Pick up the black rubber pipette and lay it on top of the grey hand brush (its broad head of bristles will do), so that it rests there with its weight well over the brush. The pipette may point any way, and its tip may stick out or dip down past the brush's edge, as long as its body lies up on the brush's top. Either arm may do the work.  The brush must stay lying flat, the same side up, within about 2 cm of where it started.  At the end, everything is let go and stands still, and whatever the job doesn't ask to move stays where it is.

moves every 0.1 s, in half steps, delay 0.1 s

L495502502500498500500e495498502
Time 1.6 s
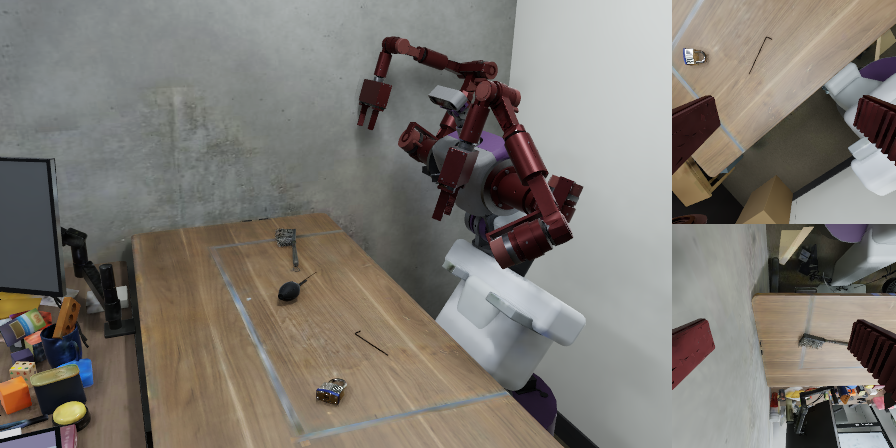C520 R526610814472595488533497406092e628564855 L561623598472596493538518591093e606613544

R504504501 L474504508503490499500e482496508
R504504501 L449508518506482496500e466492518
L427516527506472494500e447490528
L409528535505464491500e433488538
L393542542503458491500e420488550
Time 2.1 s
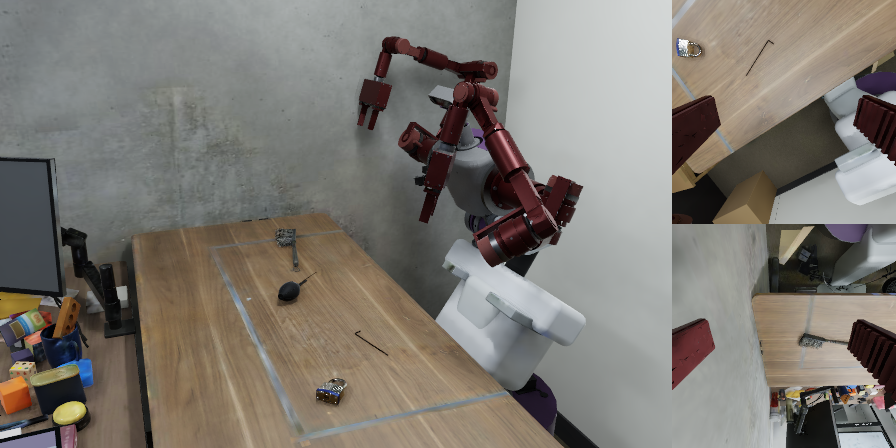C520 R526610814472595487533497406092e628564855 L550626603477597492523514596093e597611549

L381554549498452493500e412492562
L375570553493446495500e405494574
L370584555488442498500e403498586
L372594556482442504500e404504597
L374600555475444510500e408510607
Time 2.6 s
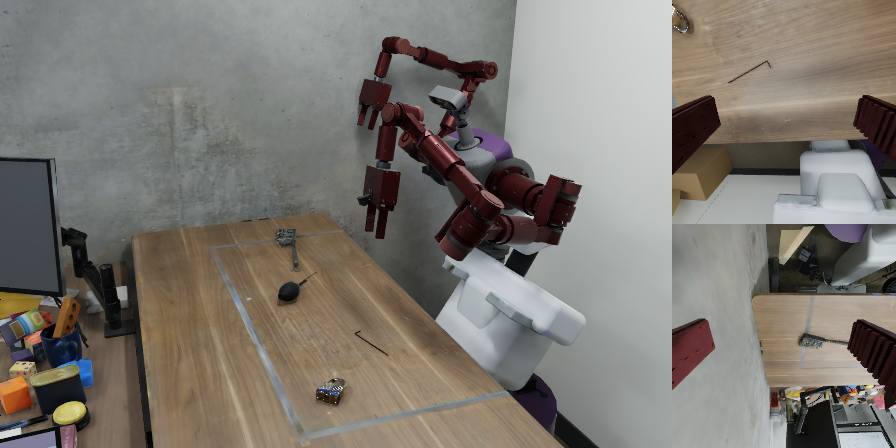C520 R526610814472595487533497406092e628564855 L519643616489597477474519595093e575610567

L381604553471448517500e416516616
L388600551468450525500e425520620
L398590548467456533500e437524622
L407578547468464537500e448526622
L414564545469472540500e459528619
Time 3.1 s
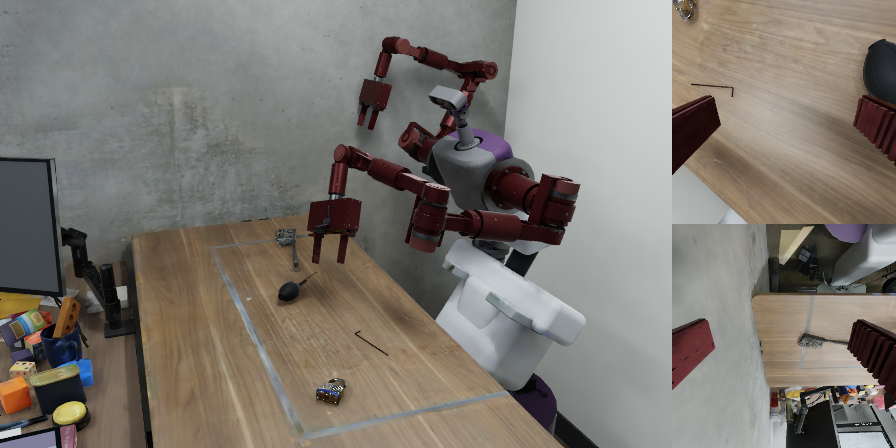C520 R526610814472595487533497406092e628564855 L490668629486584447429529564093e555614598

L422548546472478543500e469528610
L433534546474484542500e479526601
L444520544479490539500e486522586
L455510537484496533500e493520568
L466504528489498524500e497514550
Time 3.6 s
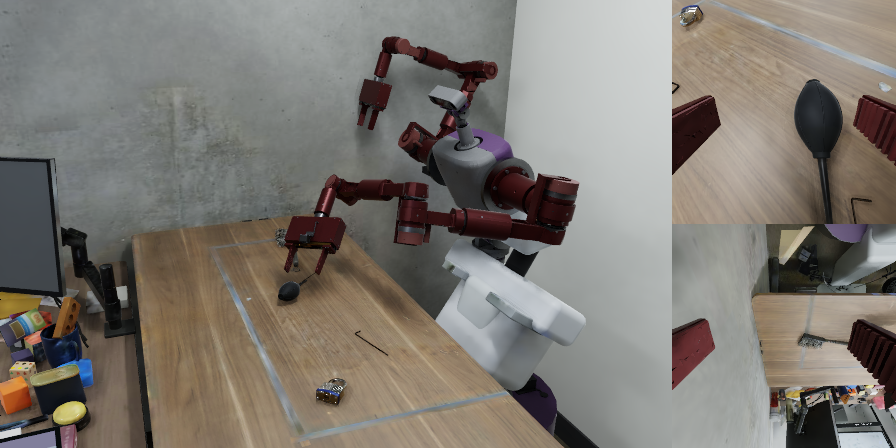C520 R526610814472595487533497406092e628564855 L473679641471561426411511545093e548620623

L479502518495500515500e498508529
L489500507498500506500e500504513
L496498499
L496498499
L494498498
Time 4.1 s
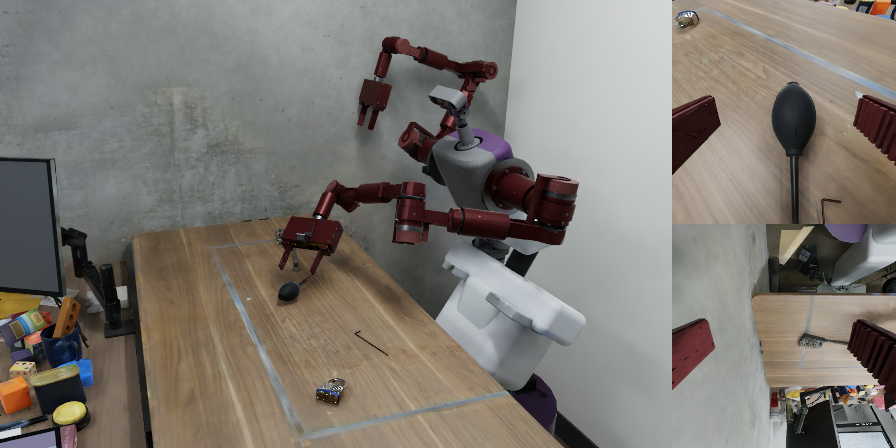C520 R526610814472595487533497406092e628564855 L470679644466555424410505544093e548622629

L495498496
L496498499
hold
L493510495499502502493
L489520490497502501493
L490524488
L494516494
L494516494500502500494
L491520488500502500494
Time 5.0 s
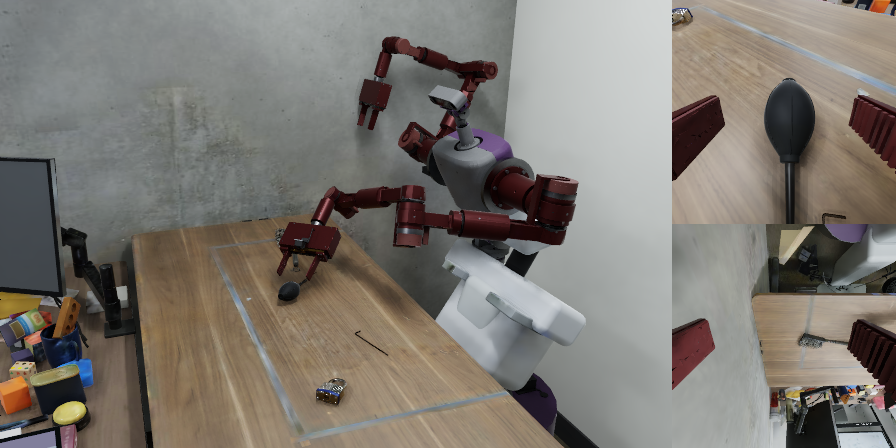C520 R526610814472595487533497406092e628564855 L468683642465554424411505545085e548625629

L490524486
L494518492
L494518492499502502493
L493522489499502502493
L493524485
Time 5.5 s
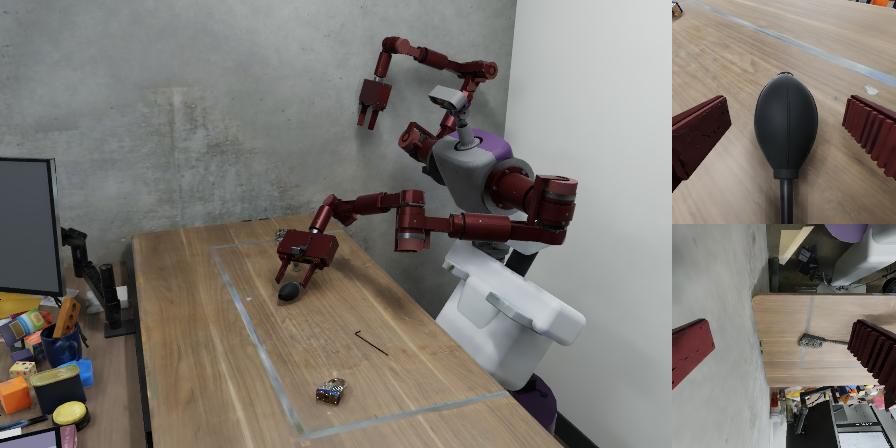C520 R526610814472595487533497406092e628564855 L466689640463554424411505546076e547627628

L497516490e501520492
L496516492e501522492
L495520490
L496514492
L498508495
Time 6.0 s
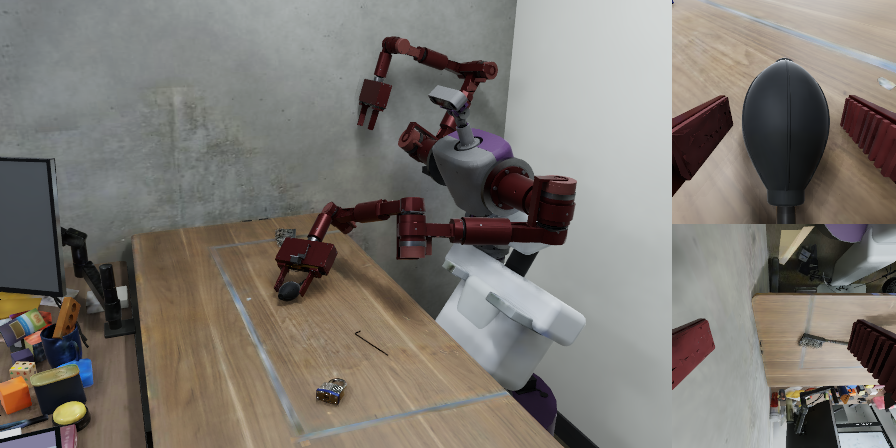C520 R526610814472595487533497406092e628564855 L465693637463554424411504546075e548631626

L498506495
L499504496498502499460
L501502498498502499460
L500500500500500500481
L498500499500500500491
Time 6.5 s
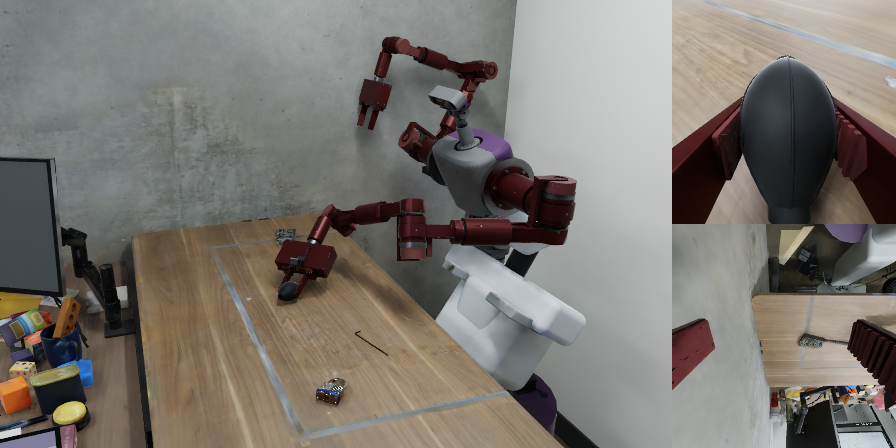C520 R526610814472595487533497406092e628564855 L464694636463553424412505547043e548632625

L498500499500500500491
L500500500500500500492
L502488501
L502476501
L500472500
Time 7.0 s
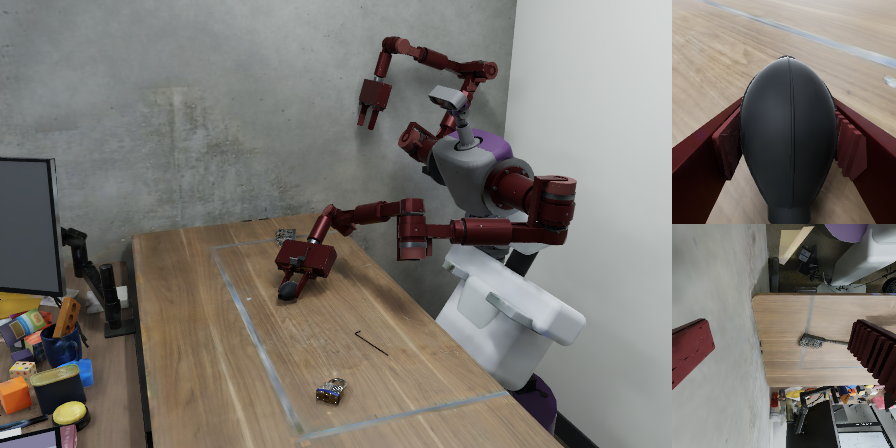C520 R526610814472595487533497406092e628564855 L464694636463554424412505547043e548632625

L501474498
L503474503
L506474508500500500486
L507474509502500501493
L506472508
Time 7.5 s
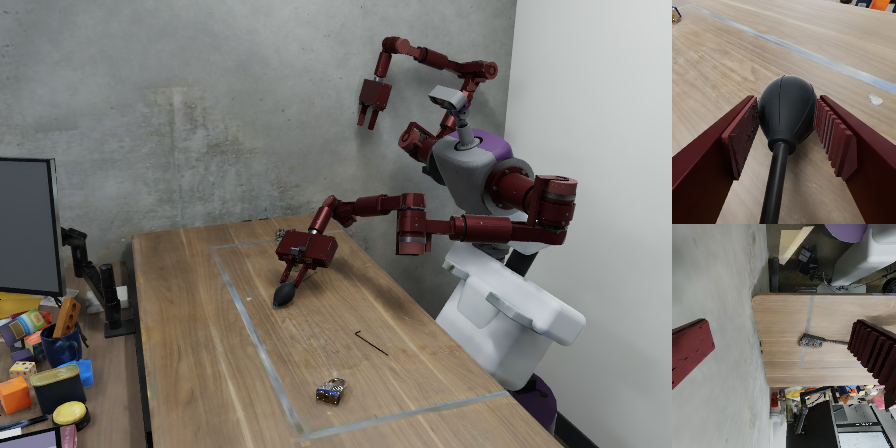C520 R526610814472595487533497406092e628564855 L465687637463554424412505547036e548628624

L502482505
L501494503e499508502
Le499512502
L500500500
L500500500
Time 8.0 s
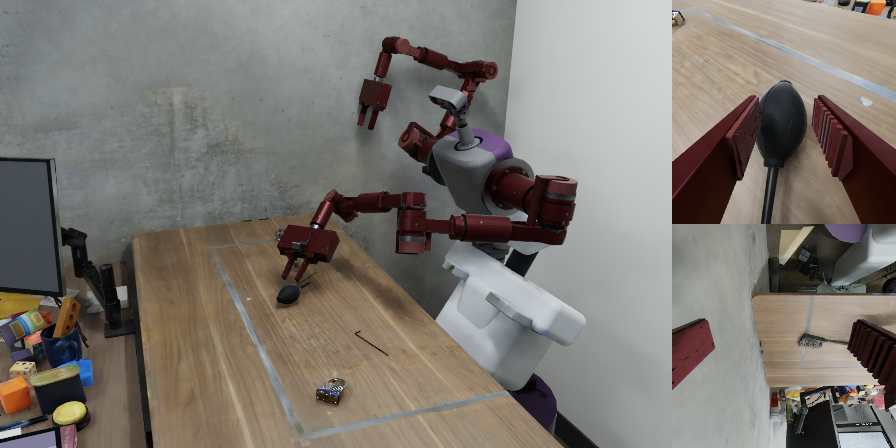C520 R526610814472595487533497406092e628564855 L466683638462554425412504547035e548627624

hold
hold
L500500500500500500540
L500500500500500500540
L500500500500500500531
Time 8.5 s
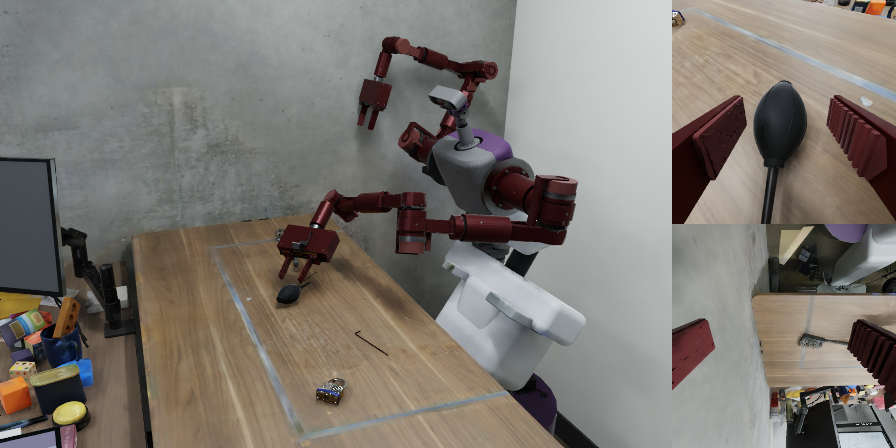C520 R526610814472595487533497406092e628564855 L466683638462554425412504547065e548627624

L500500500500500500512
hold
hold
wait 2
L500510494499504502500
L501520485499508502500
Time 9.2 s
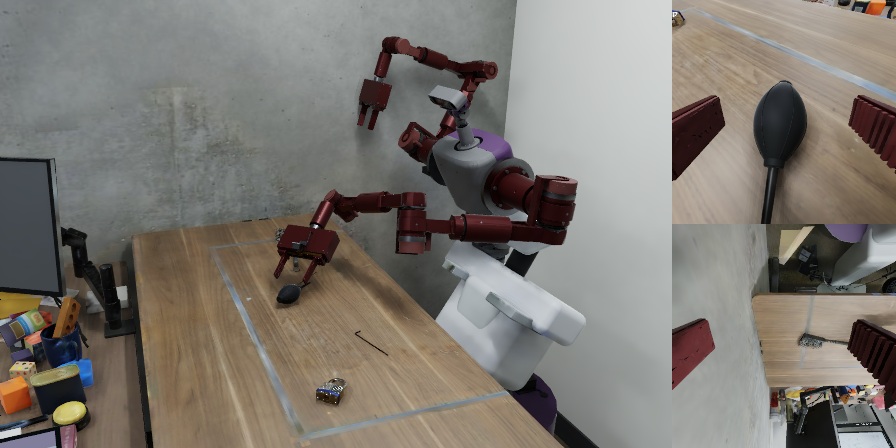C520 R526610814472595487533497406092e628564855 L466684638462554425412504548086e548627623

L501518485500508500500
L501516485501508503494
L499522485501508503494
L498520487499506502500
L496520488499506502493
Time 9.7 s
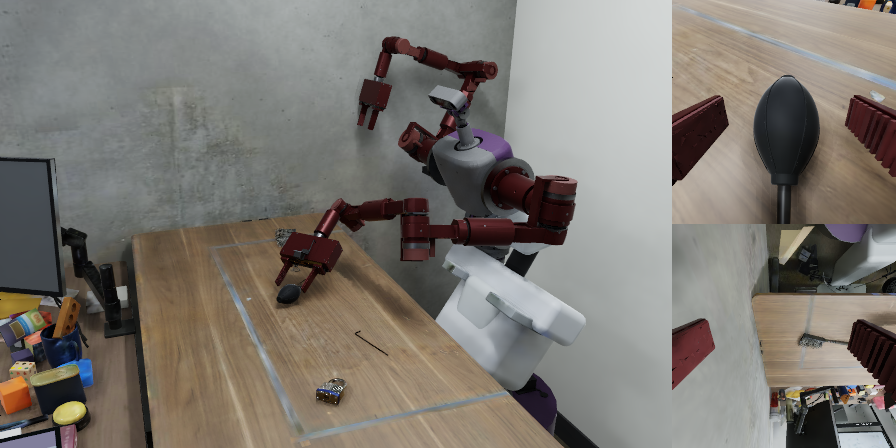C520 R526610814472595487533497406092e628564855 L466688635456553428416503554081e548629616

L494522487499506502493
L497518490500504500500
L496516492
L494516492
L496512494
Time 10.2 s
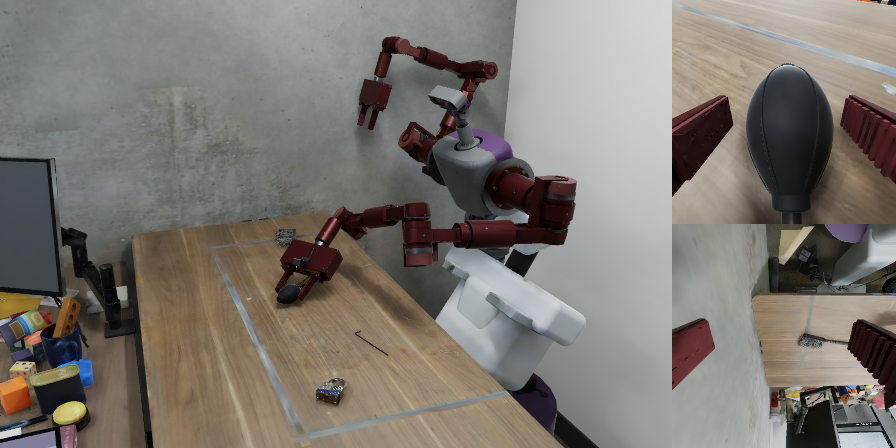C520 R526610814472595487533497406092e628564855 L465693632453553429418502557075e549631613

L497508497
L499504497500500500460
L500502500500500500460
L500500500500500500481
L500500500500500500489
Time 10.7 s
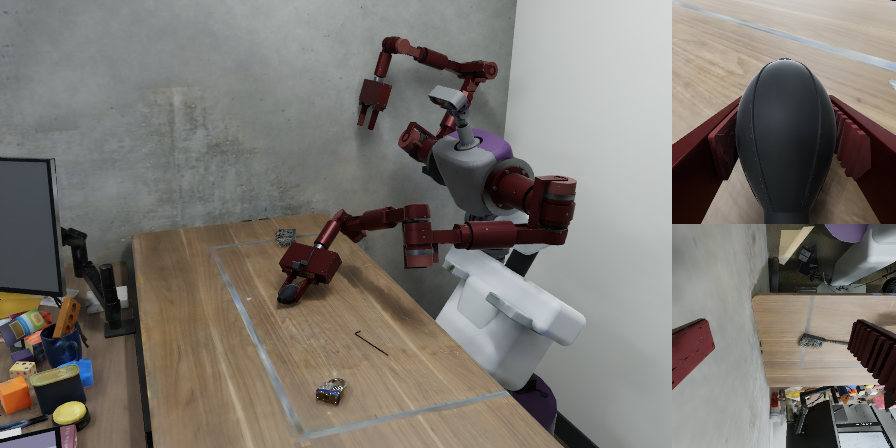C520 R526610814472595487533497406092e628564855 L464695631453553429418502557045e549631612

L500500500500500500489
L500500500500500500489
L502488501
L502476501
L503470499
L503474499
L503476503
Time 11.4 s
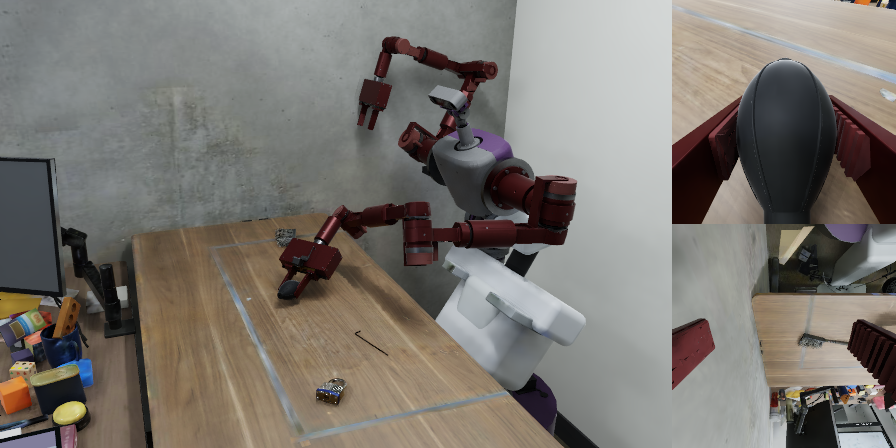C520 R526610814472595487533497406092e628564855 L465691632452553430418502557045e549629612

L506474508
L506472508
L506472508
L504482508
L501494503
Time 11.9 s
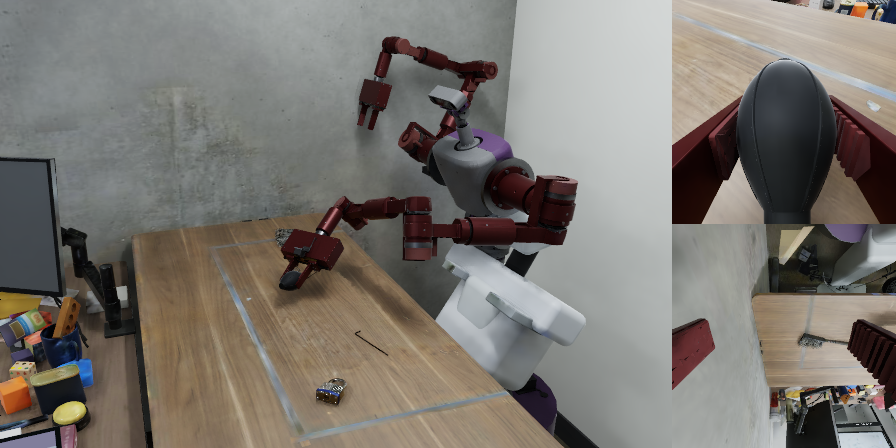C520 R526610814472595487533497406092e628564855 L466684633453553429418502557045e549626612

Le502508494
hold
hold
hold
hold
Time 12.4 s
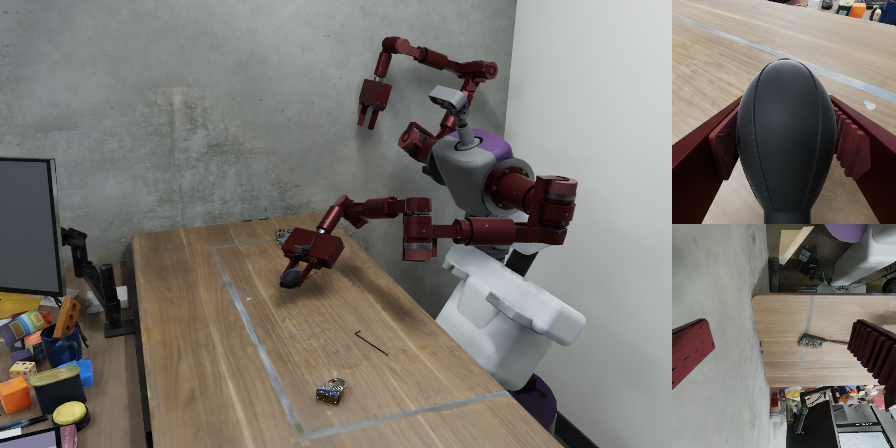C520 R526610814472595487533497406092e628564855 L466684634452553430418502557045e549626612

L496500505502502501490e501500498
L482500519501508503490e499496504
L467500539503516503490e499490510
L455498560505524504490e498484516
L444496580506532506490e496480522
L436494600506538508490e496476528
L435490617504544508490e496472535
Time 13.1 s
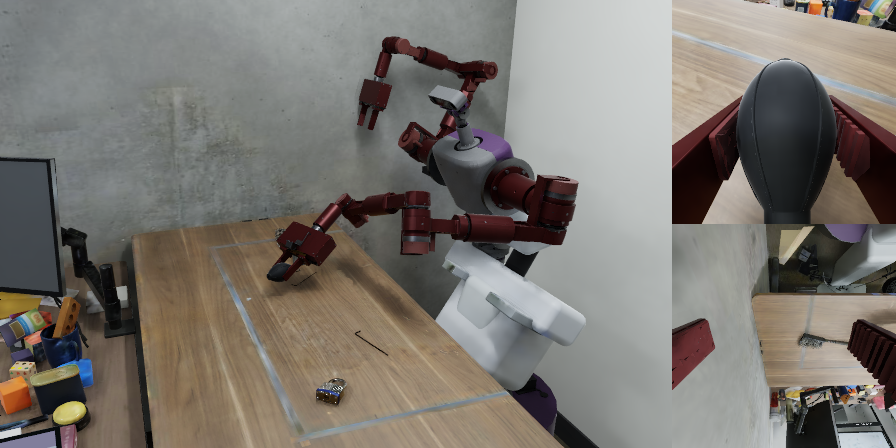C520 R526610814472595487533497406092e628564855 L455684648437554444431496573045e549623616

L436486632504548506490e497470537
L442484645504552506490e498468540
L452484657502554507490e502468543
L467484664500556506490e503468546
L482486668499558504490e503468546
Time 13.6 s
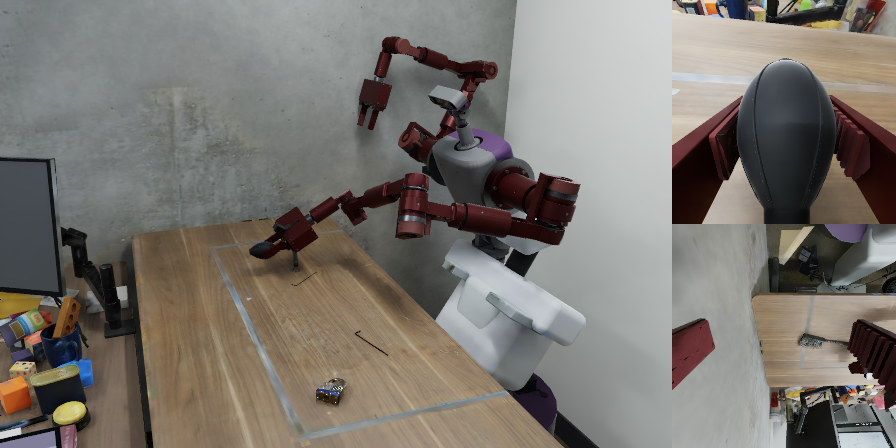C520 R526610814472595487533497406092e628564855 L440681686416551481472490596045e549615626

L497490663497558503490e505468544
L510494656495556502490e507470545
L522498646493554502490e508474543
L533502633493550502490e509476541
L540506619494546500490e508478537
